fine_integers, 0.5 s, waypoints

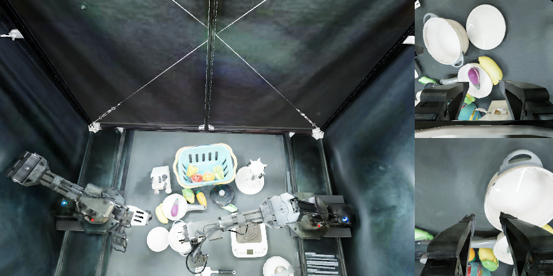R -104 40 94, 1 -2 -100, -18 98 -2, 31. L -45 233 142, 1 -39 -92, 23 89 -38, 44. Camera -217 14 1241, 44 -1 -90, 2 -100 3
-10413,3978,9405,-2873,31206,-317,3067,-4510,23268,14223,3561,30063,-6126,4405

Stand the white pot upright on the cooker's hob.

-10444,3947,9877,-2902,31349,-195,2978,-4893,23839,14259,3724,30015,-6185,4492
